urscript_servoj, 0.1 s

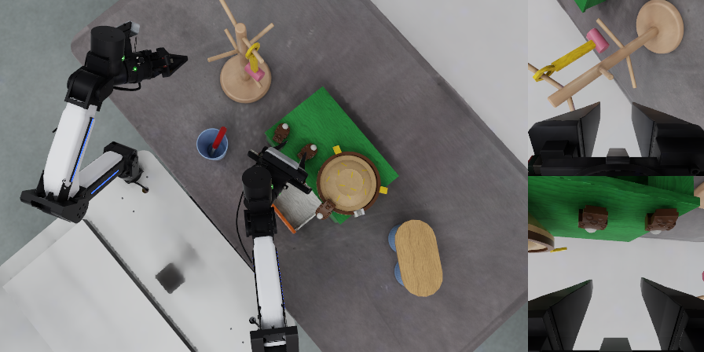R joints 55 96 67 -3 35 19, 353 23 191, 86 24 -46, -27 96 0, 54. L joints 28 55 68 -54 32 -36, 278 342 290, 79 -17 -59, -40 58 -71, 34. Camera 176 -70 1286, 7 9 -99, 75 -66 0
servoj([0.9638, 1.6742, 1.1746, -0.0593, 0.6137, 0.3364]) # right
rq_move(99) # right
servoj([0.4950, 0.9602, 1.1834, -0.9401, 0.5583, -0.6211]) # left
rq_move(156) # left

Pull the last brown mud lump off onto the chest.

servoj([0.9535, 1.5955, 1.1364, -0.1231, 0.6068, 0.3444]) # right
rq_move(98) # right
rq_move(154) # left
